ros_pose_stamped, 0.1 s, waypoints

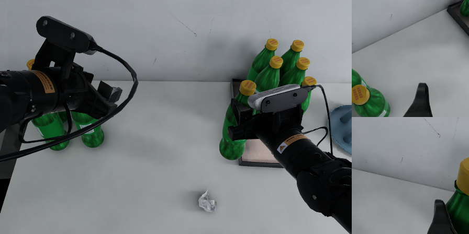R 344 -180 265, 89 30 -34, 31 -95 0, 38. L 322 85 337, 62 -41 -67, -55 -84 0, 53. Camera 2 -8 721, 56 -6 -83, -4 -100 5
right_pose: {position: {x: 0.3440, y: -0.1798, z: 0.2651}, orientation: {x: -0.808, y: -0.129, z: -0.568, w: 0.093}}
right_gripper: {position: 0.0384}
left_pose: {position: {x: 0.3218, y: 0.0853, z: 0.3373}, orientation: {x: 0.876, y: -0.260, z: 0.389, w: 0.116}}
left_gripper: {position: 0.0531}

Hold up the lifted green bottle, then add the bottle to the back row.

right_pose: {position: {x: 0.2963, y: -0.1179, z: 0.3051}, orientation: {x: -0.761, y: -0.176, z: -0.607, w: 0.144}}
right_gripper: {position: 0.0000}
left_pose: {position: {x: 0.2711, y: 0.0672, z: 0.3473}, orientation: {x: 0.856, y: -0.315, z: 0.385, w: 0.144}}
left_gripper: {position: 0.0532}
